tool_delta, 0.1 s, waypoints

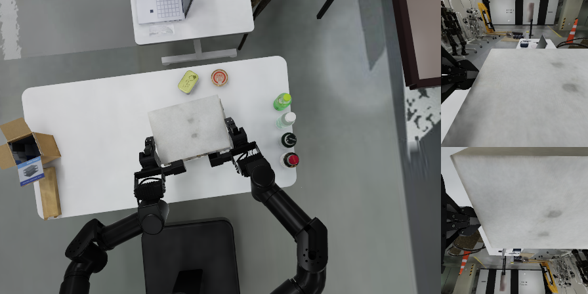R 45 1138 164, -32 57 76, -15 -82 55, 0. L -249 1132 91, -14 58 80, 15 81 -56, 0. Camera 1366, 1 100 6, 100 -1 0

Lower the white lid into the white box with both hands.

R504499501500502500500 L508501500500501500500
